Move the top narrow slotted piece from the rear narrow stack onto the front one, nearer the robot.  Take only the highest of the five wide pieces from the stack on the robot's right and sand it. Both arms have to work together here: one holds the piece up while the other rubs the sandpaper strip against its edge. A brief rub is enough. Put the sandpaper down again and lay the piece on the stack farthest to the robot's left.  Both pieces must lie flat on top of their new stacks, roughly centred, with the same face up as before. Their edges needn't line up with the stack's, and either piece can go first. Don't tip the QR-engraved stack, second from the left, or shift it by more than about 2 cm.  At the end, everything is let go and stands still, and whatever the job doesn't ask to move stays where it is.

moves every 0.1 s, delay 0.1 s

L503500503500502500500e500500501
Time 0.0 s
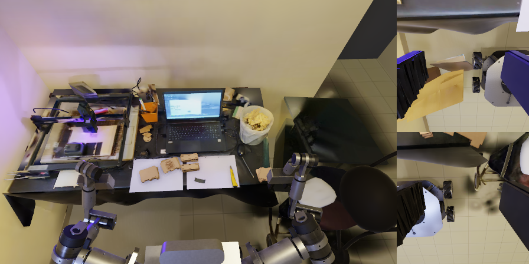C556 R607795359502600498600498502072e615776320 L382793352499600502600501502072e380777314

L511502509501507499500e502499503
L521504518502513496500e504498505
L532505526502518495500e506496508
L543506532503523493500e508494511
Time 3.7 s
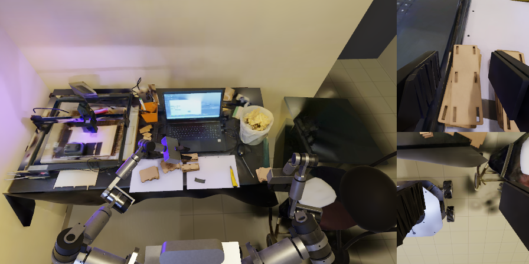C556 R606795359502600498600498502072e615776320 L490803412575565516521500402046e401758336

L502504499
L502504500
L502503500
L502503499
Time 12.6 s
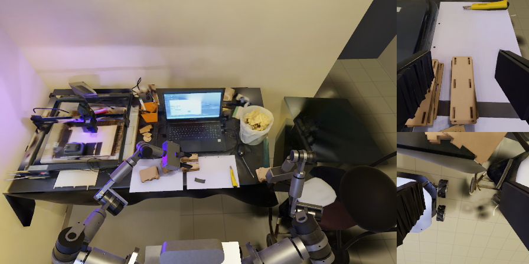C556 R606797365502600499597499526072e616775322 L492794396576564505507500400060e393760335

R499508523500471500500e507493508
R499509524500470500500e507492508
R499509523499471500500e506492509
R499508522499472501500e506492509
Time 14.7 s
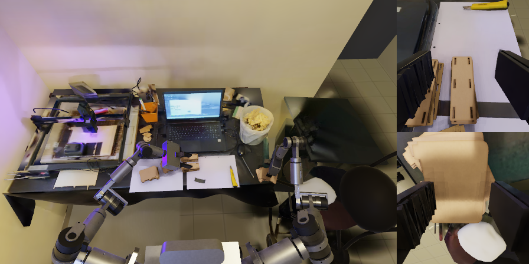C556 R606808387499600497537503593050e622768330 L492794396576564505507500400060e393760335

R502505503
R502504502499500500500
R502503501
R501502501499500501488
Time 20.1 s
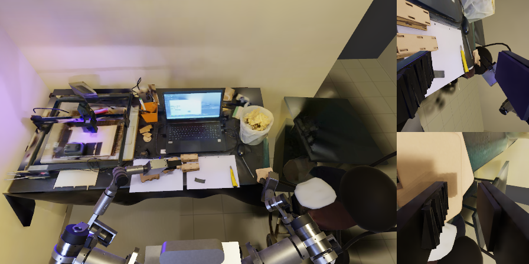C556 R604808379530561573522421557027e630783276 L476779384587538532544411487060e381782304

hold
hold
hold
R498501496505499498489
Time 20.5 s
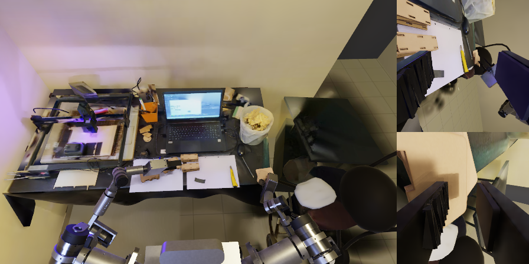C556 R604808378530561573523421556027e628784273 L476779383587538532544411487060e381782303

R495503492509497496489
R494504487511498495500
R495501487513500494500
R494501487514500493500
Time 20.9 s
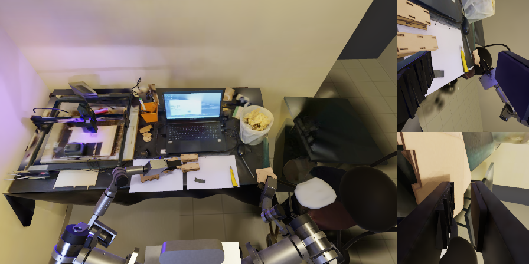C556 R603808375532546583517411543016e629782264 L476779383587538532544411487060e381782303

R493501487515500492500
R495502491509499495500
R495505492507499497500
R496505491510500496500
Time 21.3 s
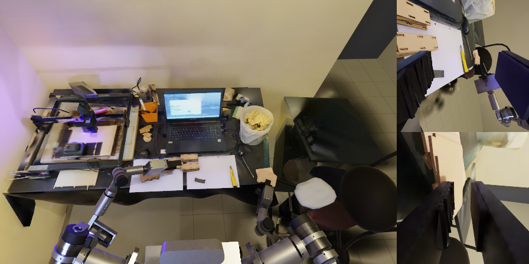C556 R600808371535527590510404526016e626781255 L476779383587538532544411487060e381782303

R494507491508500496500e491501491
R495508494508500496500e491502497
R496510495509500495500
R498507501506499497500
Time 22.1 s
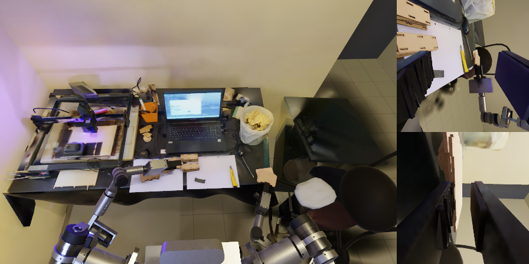C556 R599812370536509593503400508016e624783256 L476779383587538532544411487060e381782303

R503500507
R503500507
R503500507
R503500507
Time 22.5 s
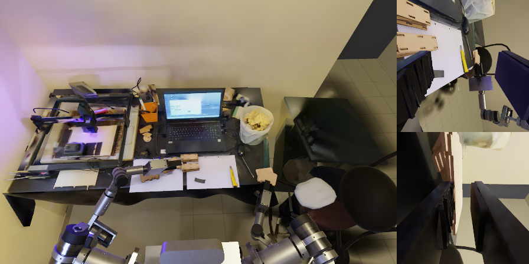C556 R601812373536509593504400508016e624783257 L476779383587538532544411487060e381782303

R503500506
R502500504
R501500502
R498500496
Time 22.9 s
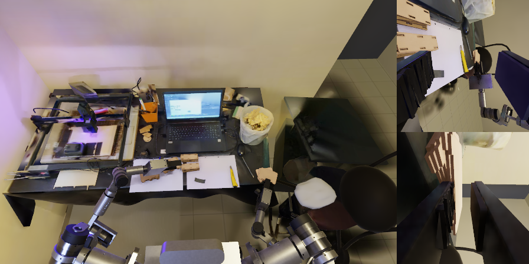C556 R601812375536509593504400508016e624783259 L476779383587538532544411487060e381782303

R496500491
R502500490500499499500
R508501491501498499500
R509501492501497499500
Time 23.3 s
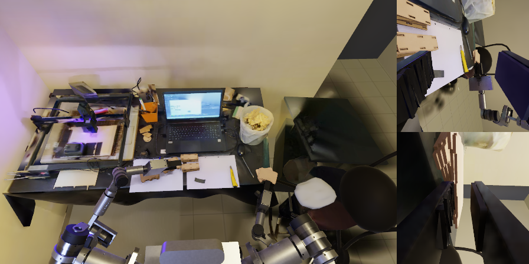C556 R602812372534508594503400508016e625782257 L476779383587538532544411487060e381782303

R505501495
R506501496501498500500
R508501496
R508501496501498499500
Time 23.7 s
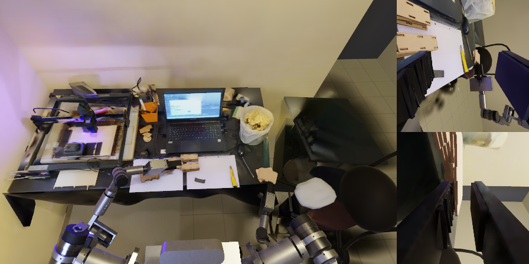C556 R605813370532507595502400506016e630780255 L476779383587538532544411487060e381782303

R507501496502498499500
R506501496501498499500
R505501497501498499500
R505501498
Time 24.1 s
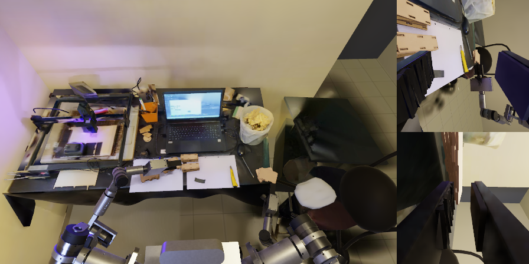C556 R608813369529504596501400504016e634778255 L476779383587538532544411487060e381782303

R505501498500499500500
R504501498501498500500e509496502
R504502498
R503501498
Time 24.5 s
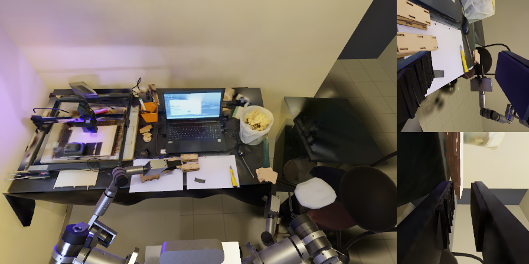C556 R609814368527503596501400503016e637776255 L476779383587538532544411487060e381782303

R503500499
R503501499500499500500
R503501499
R502501499
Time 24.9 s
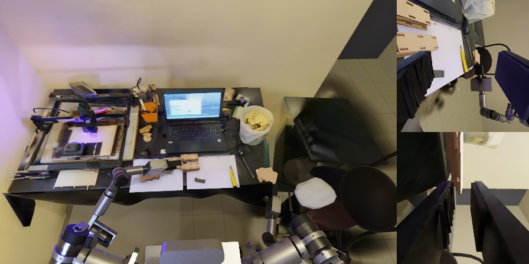C556 R611814367526503596501400503016e638775255 L476779383587538532544411487060e381782303

R502501499501499500500
R502500500
R501500502
R501500502
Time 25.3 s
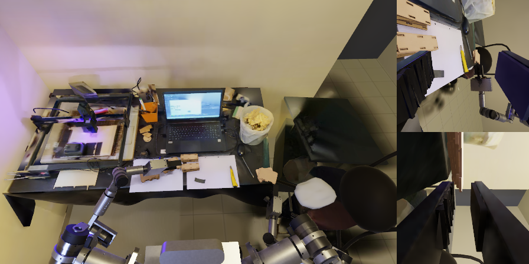C556 R611814367525502597501400502016e639775255 L476779383587538532544411487060e381782303

R501500502
R501500502
R501500502
R501500502
R501500503
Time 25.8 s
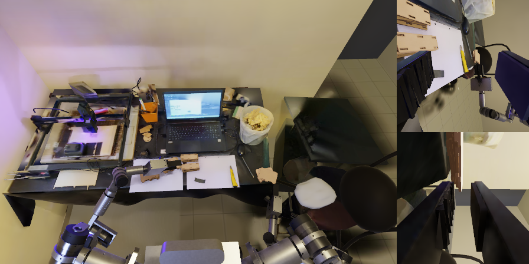C556 R612814368525502597500400502016e639775256 L476779383587538532544411487060e381782303

hold
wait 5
R500500501
R500500502
R501500502
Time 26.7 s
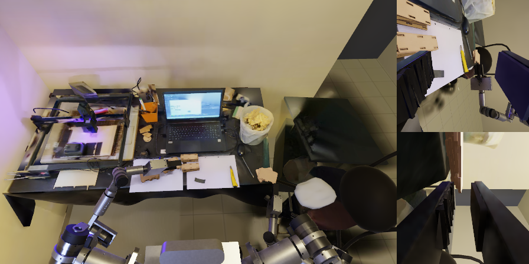C556 R612814369525502597501400502016e639775256 L476779383587538532544411487060e381782303

R501500502
R500500503
R500500502
R500500502
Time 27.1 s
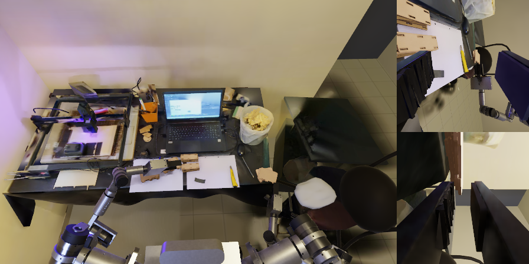C556 R612814370525502597501400502016e639775257 L476779383587538532544411487060e381782303

R501500502
R501499502
R500499502
hold
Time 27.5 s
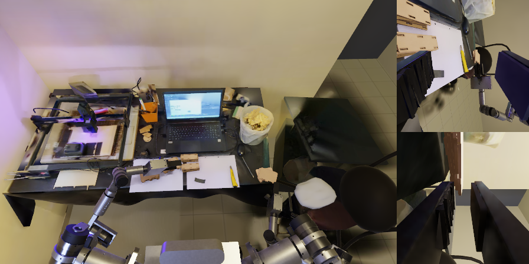C556 R613814371525502597501400502016e640775257 L476779383587538532544411487060e381782303

hold
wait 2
R500500500500500499495
R500500500500500499495
R500500500500500500495
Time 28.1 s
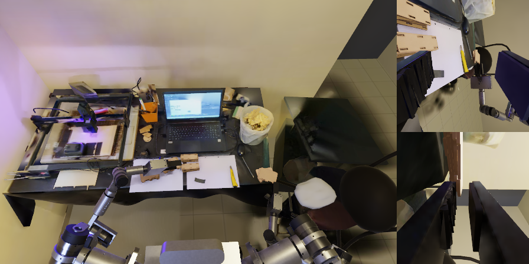C556 R613814371525502597501400502012e639775257 L476779383587538532544411487060e381782303

R500500500500500500495
R500500500500500500495
hold
hold
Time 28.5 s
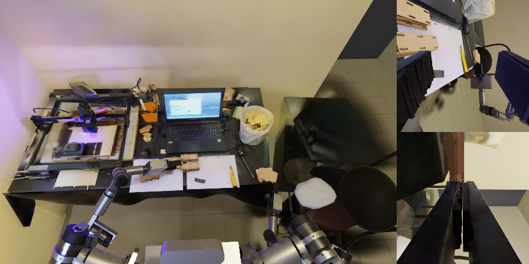C556 R613814371525502597500400502002e639775257 L476779383587538532544411487060e381782303

hold
hold
R500500500500500500508
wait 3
R500500499
R500498497
R500498494
R500499493
R500500494
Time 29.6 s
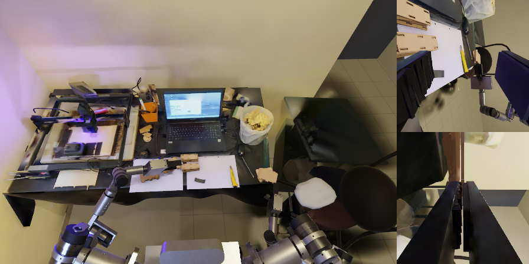C556 R613813370525502597500400502002e640775257 L476779383587538532544411487060e381782303

R499500495
R499500494
R500501494
R500501496
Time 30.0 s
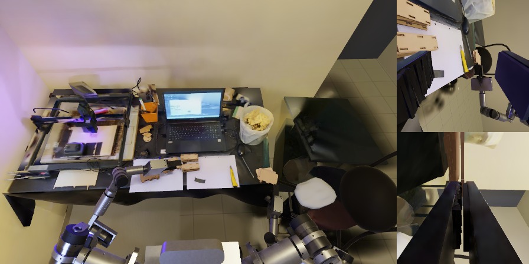C556 R613813368525502597499400502002e640774255 L476779383587538532544411487060e381782303

hold
hold
R500500500500500500519
R500500500500500500519
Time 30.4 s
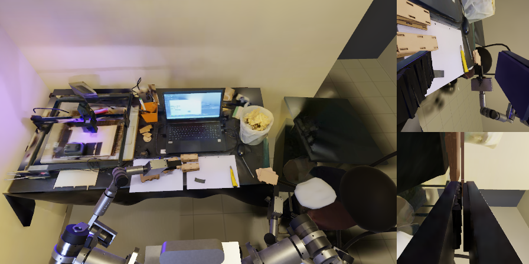C556 R613813367525502597499400502009e640774255 L476779383587538532544411487060e381782303

R500500500500500500505
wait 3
R500500501
R500500503
R500500504
R500500503
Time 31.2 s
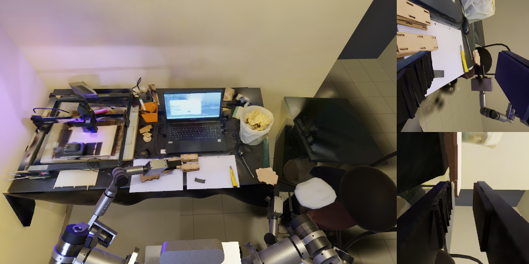C556 R613813367525502597499400502020e640774255 L476779383587538532544411487060e381782303

R501500503
R501500503
R500500503
R500500502
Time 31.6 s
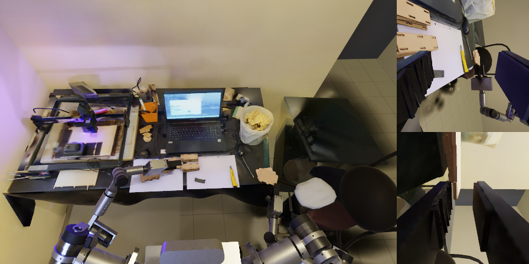C556 R613813368525502597500400502020e640775256 L476779383587538532544411487060e381782303

R500500502
R500500503
R500500503
R500500502
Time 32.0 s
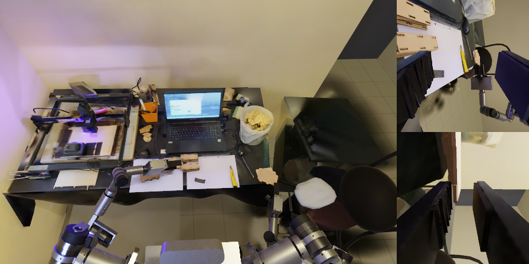C556 R613813369525502597500400502020e640775256 L476779383587538532544411487060e381782303

R500500502
R501500503
R501500503
hold
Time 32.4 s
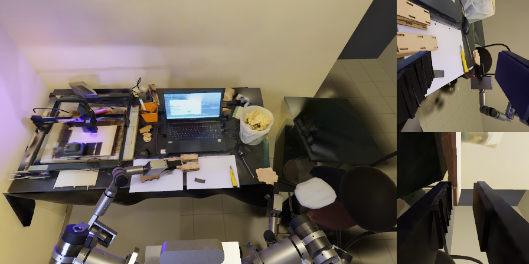C556 R613813370525502597500400502020e640775257 L476779383587538532544411487060e381782303

hold
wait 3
R500500500500500500495
R500500500500500500495
R500500500500500500495
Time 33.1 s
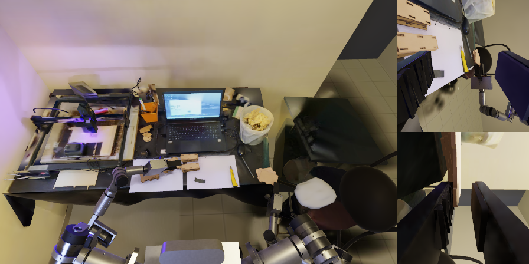C556 R613813370525502597500400502017e640775257 L476779383587538532544411487060e381782303

R500500500500500500495
R500500500500500500495
R500500500500500500495
R500500500500500500495
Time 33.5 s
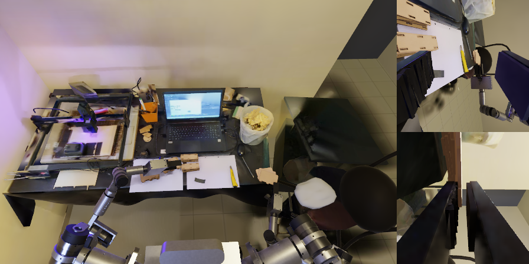C556 R613813370525502597500400502006e640775257 L476779383587538532544411487060e381782303

hold
hold
hold
hold
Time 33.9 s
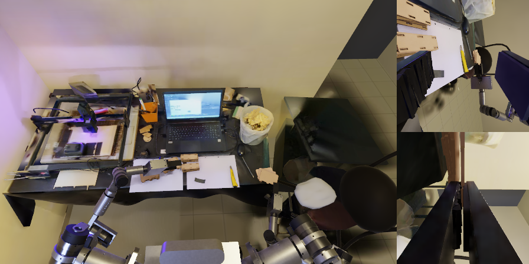C556 R613813370525502597500400502002e640775257 L476779383587538532544411487060e381782303

R500491500
R500482500
R498473502
R495467504
R492463506
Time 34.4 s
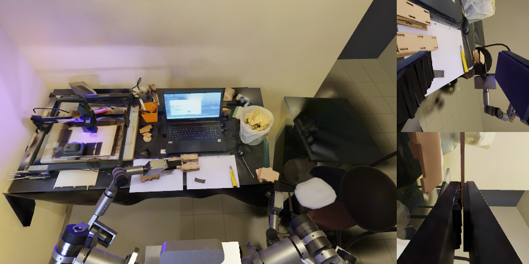C556 R612804371525502597500400502002e641774256 L476779383587538532544411487060e381782303

R489463508
R491472507
R494480505
R497490503
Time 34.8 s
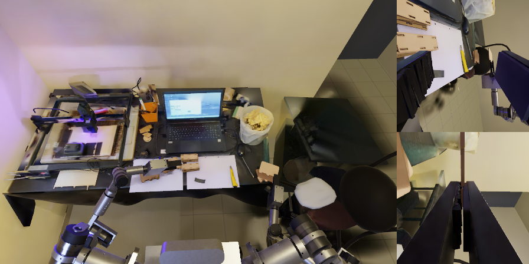C556 R608791374525502597500400502002e642773255 L476779383587538532544411487060e381782303

R499497501
hold
hold
R494502503500499501500e498502503
R479506509500496504500e495507511
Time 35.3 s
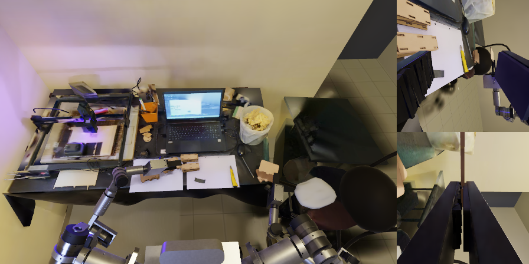C556 R607790375525502597500400502002e641774257 L476779383587538532544411487060e381782303

R459510516500492507500e492513522
R439513522500488510500e488517533
R422512526501484512500e484520542
R409508527501481511500e480519549
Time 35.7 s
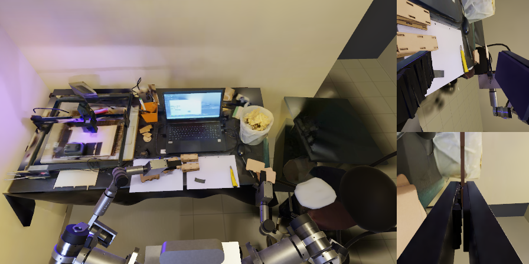C556 R587795381511505599511401503002e636779267 L476779383587538532544411487060e381782303

R400503525502480511500e476517556
R396497521502479510500e473513560
R397493516502478508500e472507560
R403489512503479506500e471502558
